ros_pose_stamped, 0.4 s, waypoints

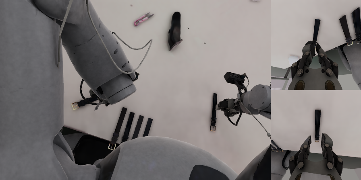R 364 -309 58, 0 0 -100, 19 -98 0, 34. L 241 161 67, 1 1 -100, -63 -77 -1, 0. Camera 78 225 885, 26 -20 -94, 30 -91 28
right_pose: {position: {x: 0.3638, y: -0.3091, z: 0.0578}, orientation: {x: -0.996, y: -0.094, z: -0.001, w: 0.002}}
right_gripper: {position: 0.0338}
left_pose: {position: {x: 0.2408, y: 0.1613, z: 0.0669}, orientation: {x: -0.941, y: 0.337, z: -0.005, w: 0.006}}
left_gripper: {position: 0.0000}

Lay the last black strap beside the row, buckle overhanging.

right_pose: {position: {x: 0.3644, y: -0.3097, z: 0.0575}, orientation: {x: -0.996, y: -0.095, z: -0.001, w: 0.002}}
right_gripper: {position: 0.0337}
left_pose: {position: {x: 0.2317, y: 0.1503, z: 0.0652}, orientation: {x: -0.962, y: 0.273, z: -0.009, w: 0.011}}
